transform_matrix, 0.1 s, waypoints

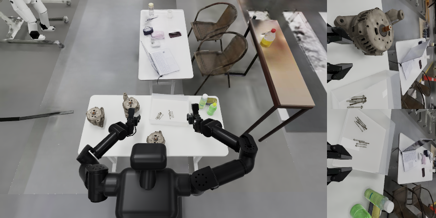R 524 -284 213, 70 11 -71, 15 -99 0, 18. L 575 140 103, 78 -13 -62, -17 -99 -1, 43. Camera -107 -46 1430, 49 -3 -87, -1 -100 3
right matrix: 0.700 0.151 0.698 0.524 0.107 -0.989 0.106 -0.284 0.706 0.000 -0.709 0.213; gripper: 0.018
left matrix: 0.606 -0.172 0.776 0.575 -0.115 -0.985 -0.128 0.140 0.787 -0.012 -0.617 0.103; gripper: 0.043

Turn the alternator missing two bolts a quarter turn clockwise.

right matrix: 0.701 0.152 0.697 0.524 0.108 -0.988 0.107 -0.284 0.705 0.000 -0.709 0.213
left matrix: 0.612 -0.153 0.776 0.558 -0.105 -0.988 -0.111 0.197 0.784 -0.014 -0.621 0.076; gripper: 0.044
